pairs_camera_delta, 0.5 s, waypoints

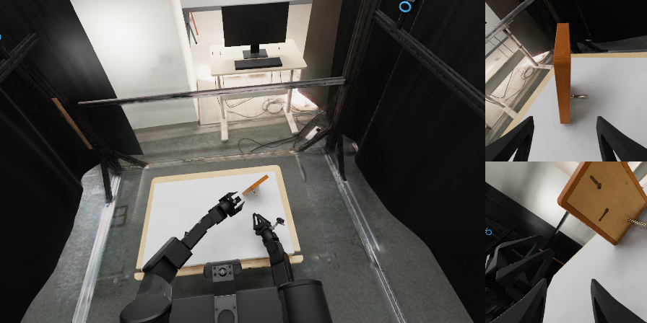R 70 269 1225, -45 -74 50, 47 28 84, 40. L -16 183 1246, 62 -37 69, 59 81 -9, 56. Camera 1202, -3 -65 -76

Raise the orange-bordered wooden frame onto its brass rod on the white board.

R: grip=+1 | L: position x=-3 y=+1 z=+1 rotation rx=-0.4 ry=-0.1 rz=-0.6 grip=+2
